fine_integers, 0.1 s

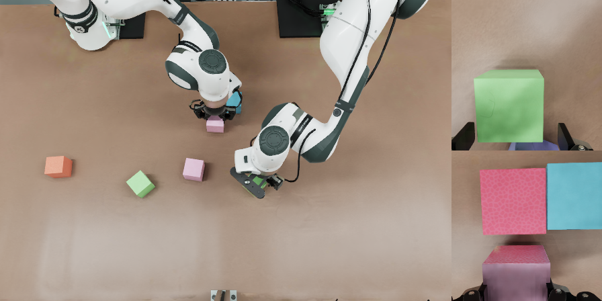R 401 -19 53, -2 -2 -100, 6 100 -2, 55. L 604 133 42, -3 -1 -100, -68 -73 2, 88. Camera 860 28 1034, -33 -1 -94, 0 100 -1
40109,-1890,5279,-952,-31234,306,5492,60362,13292,4185,29087,-11465,-337,8838

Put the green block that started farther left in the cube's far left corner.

38285,-1942,4656,-946,-31345,100,1510,60587,13347,4161,29155,-11566,-55,8910
